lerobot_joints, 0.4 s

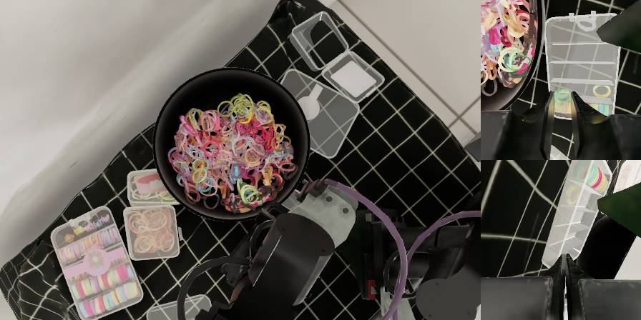R joints 93 108 36 27 36 -61, 109 -38 16, 56 59 -58, 38 44 82, 0. L joints -72 102 55 -10 -6 10, 141 35 30, 27 -49 -83, -96 -22 -18, 18. Camera 138 68 792, 13 -11 -99, -68 -73 -1
{"right_j1.pos": 92.6, "right_j2.pos": 108.0, "right_j3.pos": 35.8, "right_j4.pos": 26.6, "right_j5.pos": 35.9, "right_j6.pos": -60.7, "right_grip.pos": 0, "left_j1.pos": -72.3, "left_j2.pos": 101.8, "left_j3.pos": 55.3, "left_j4.pos": -10.0, "left_j5.pos": -5.9, "left_j6.pos": 9.7, "left_grip.pos": 21}

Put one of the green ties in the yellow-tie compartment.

{"right_j1.pos": 92.6, "right_j2.pos": 108.5, "right_j3.pos": 36.6, "right_j4.pos": 24.7, "right_j5.pos": 35.1, "right_j6.pos": -60.5, "right_grip.pos": 0, "left_j1.pos": -72.3, "left_j2.pos": 103.9, "left_j3.pos": 55.6, "left_j4.pos": -10.0, "left_j5.pos": -5.4, "left_j6.pos": 10.0, "left_grip.pos": 5}
